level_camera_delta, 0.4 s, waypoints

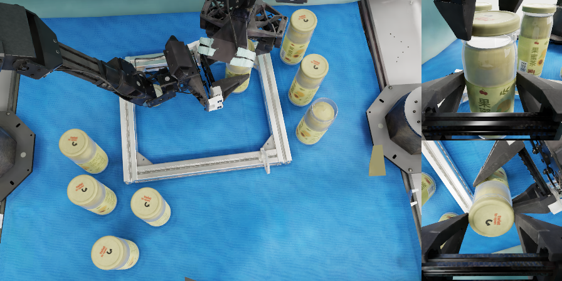R 51 632 410, 1 100 -1, -95 1 30, 55. L 50 702 411, 95 0 32, 32 0 -95, 54. Camera 784, -1 95 32, 100 1 0

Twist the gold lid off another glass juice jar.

R498479501500499503486 L500500501500499500486
